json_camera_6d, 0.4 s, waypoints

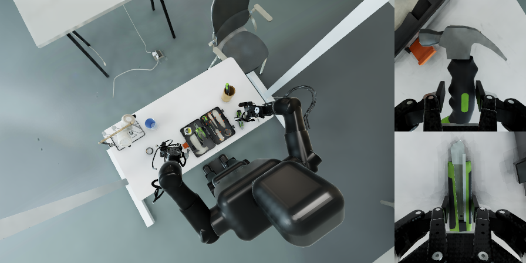R 335 -92 1187, -1 5 100, -99 13 -2, 34. L -136 156 1081, -7 12 99, -19 97 -13, 44. Camera 1180, -1 -15 -99
{"right": {"position": [0.335, -0.092, 1.187], "rotation": [0.130, 0.990, -0.049, -0.991, 0.130, -0.016], "gripper": 0.034}, "left": {"position": [-0.136, 0.156, 1.081], "rotation": [0.980, 0.193, 0.044, -0.186, 0.974, -0.129], "gripper": 0.044}}

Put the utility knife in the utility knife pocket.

{"right": {"position": [0.334, -0.093, 1.187], "rotation": [0.129, 0.990, -0.048, -0.992, 0.129, -0.018], "gripper": 0.018}, "left": {"position": [-0.051, 0.115, 1.088], "rotation": [0.804, 0.595, 0.007, -0.592, 0.801, -0.085], "gripper": 0.028}}
